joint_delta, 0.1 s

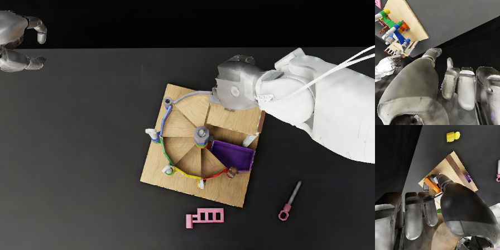R joints 118 -21 -49 81 -128 -19 12, 523 -65 192, 48 -9 -87, -22 -98 -2, 12, tips -45 -84 192, -42 -103 192, -26 -77 96, -8 -80 90, 10 -86 79. L joints 122 -56 -44 73 -71 8 9, 566 331 251, 3 -26 -97, 99 12 0, 28, tips -47 77 193, -45 112 194, -25 79 99, -6 81 93, 14 87 84. Camera 260 33 1030, 20 0 -98, 2 -100 0

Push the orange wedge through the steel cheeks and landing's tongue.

R500500500500500500500511t498504502i499497501r500500500l500500500 L500500500500500500500503t500500500i500500500m500500500
